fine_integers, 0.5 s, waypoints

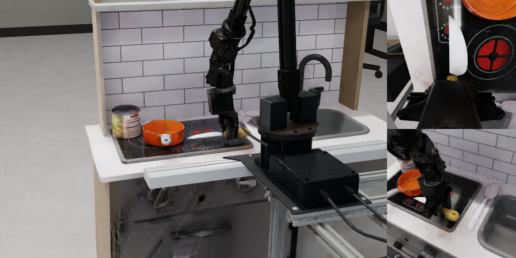R 219 19 29, 0 -12 -99, 100 -2 0, 20. Camera -727 374 414, 90 -26 -35, -28 -96 0
21903,1870,2933,21793,21392,-1355,2014

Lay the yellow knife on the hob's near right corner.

21806,2049,2281,21741,21550,-1277,3287
